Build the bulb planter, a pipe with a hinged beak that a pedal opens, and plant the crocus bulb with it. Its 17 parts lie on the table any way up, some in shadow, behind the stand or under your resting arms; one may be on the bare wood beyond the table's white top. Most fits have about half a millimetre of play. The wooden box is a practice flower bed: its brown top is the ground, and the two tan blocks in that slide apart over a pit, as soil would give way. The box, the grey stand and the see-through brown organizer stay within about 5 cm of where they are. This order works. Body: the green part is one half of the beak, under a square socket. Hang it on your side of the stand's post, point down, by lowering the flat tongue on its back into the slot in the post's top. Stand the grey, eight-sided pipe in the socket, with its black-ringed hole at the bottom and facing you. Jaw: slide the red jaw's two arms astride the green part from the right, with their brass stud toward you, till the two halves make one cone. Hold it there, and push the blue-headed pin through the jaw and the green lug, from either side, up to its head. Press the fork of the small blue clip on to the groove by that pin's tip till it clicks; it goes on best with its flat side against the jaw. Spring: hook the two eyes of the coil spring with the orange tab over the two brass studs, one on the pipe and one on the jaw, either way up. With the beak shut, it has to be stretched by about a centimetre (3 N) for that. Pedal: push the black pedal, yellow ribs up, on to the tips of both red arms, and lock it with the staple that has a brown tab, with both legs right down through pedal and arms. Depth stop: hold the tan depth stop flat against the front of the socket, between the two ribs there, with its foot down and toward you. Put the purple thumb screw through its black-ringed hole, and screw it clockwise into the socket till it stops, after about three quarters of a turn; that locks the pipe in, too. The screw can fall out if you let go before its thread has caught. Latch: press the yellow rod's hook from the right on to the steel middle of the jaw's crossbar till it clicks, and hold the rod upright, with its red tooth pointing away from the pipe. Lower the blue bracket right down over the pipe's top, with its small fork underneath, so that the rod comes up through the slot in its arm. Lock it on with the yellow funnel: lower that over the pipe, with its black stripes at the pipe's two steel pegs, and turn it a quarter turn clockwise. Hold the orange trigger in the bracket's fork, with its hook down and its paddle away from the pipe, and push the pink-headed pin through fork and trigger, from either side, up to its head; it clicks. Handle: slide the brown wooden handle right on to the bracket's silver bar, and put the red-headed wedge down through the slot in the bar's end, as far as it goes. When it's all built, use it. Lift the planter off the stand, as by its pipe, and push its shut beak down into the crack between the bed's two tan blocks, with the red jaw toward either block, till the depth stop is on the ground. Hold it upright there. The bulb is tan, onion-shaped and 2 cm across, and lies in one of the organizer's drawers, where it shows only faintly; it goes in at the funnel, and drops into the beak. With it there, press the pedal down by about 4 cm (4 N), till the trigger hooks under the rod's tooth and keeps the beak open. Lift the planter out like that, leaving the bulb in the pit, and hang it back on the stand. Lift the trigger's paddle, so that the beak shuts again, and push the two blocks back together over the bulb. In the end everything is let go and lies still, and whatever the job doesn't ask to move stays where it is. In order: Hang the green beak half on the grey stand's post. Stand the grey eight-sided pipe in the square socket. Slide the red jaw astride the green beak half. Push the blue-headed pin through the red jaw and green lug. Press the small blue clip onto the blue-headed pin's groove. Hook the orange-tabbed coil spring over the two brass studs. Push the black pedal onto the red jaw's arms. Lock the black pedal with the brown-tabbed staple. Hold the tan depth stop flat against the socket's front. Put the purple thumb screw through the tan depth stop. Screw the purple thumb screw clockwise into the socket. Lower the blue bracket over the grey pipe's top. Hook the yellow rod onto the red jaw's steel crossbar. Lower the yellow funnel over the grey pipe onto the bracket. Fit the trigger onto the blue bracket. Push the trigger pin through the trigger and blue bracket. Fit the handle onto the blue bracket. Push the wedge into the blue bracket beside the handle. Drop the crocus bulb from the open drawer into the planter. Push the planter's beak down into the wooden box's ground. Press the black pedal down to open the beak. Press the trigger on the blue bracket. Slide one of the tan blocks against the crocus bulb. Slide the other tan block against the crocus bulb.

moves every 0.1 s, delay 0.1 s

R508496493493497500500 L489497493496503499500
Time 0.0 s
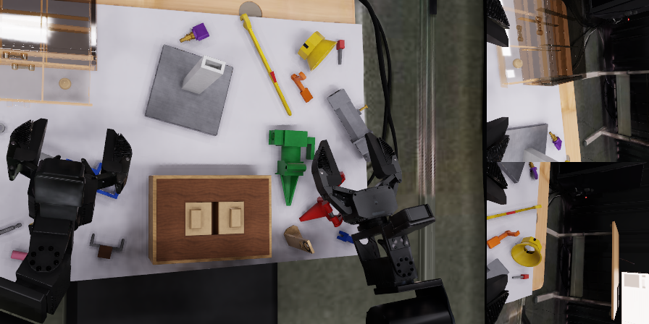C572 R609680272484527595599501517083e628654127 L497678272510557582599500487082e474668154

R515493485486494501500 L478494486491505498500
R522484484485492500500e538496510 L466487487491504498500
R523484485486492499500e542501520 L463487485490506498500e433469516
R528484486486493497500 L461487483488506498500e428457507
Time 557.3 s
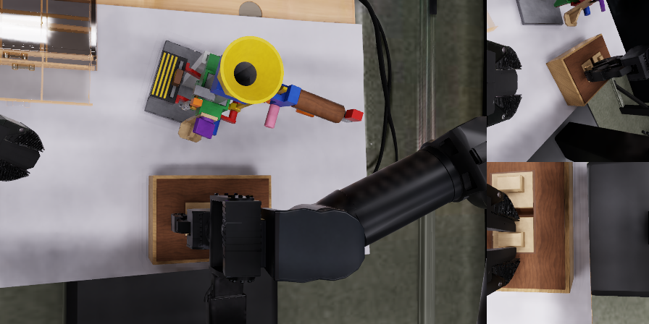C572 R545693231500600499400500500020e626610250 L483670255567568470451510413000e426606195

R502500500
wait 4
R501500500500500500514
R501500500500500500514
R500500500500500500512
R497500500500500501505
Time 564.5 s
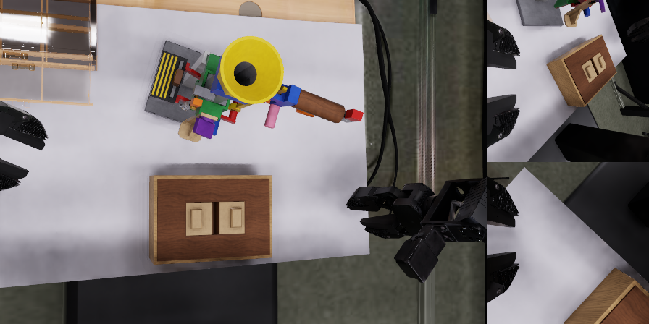C572 R624694231478597489432493573032e688602174 L483670255567568471452511413033e426606194

done
